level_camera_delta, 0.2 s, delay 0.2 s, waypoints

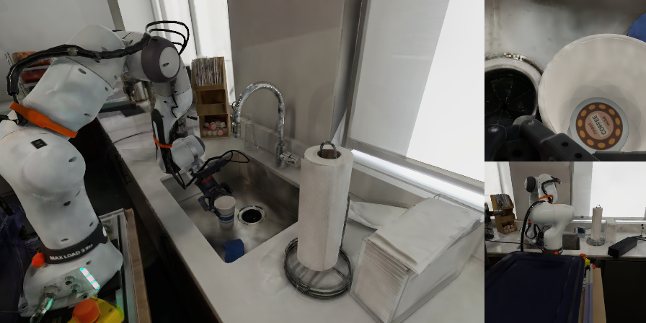R -111 642 771, 56 67 -48, -65 0 -76, 83. Camera 550, -4 48 88, 100 8 0

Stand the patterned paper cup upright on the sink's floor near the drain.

R502500499500500500501
